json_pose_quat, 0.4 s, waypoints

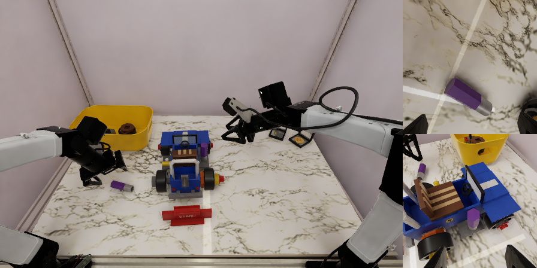R 365 -94 211, 28 79 -54, 94 -33 0, 56. L 279 309 82, 29 -16 -94, 42 -87 27, 93. Camera -161 -1 647, 76 0 -65, 0 -100 1
{"right": {"position": [0.365, -0.094, 0.211], "rotation": [0.275, -0.717, -0.507, -0.392], "gripper": 0.056}, "left": {"position": [0.279, 0.309, 0.082], "rotation": [0.113, 0.958, 0.232, 0.123], "gripper": 0.093}}

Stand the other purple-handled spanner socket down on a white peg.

{"right": {"position": [0.365, -0.093, 0.211], "rotation": [0.275, -0.717, -0.507, -0.391]}, "left": {"position": [0.280, 0.320, 0.074], "rotation": [0.122, 0.883, 0.453, -0.036], "gripper": 0.094}}
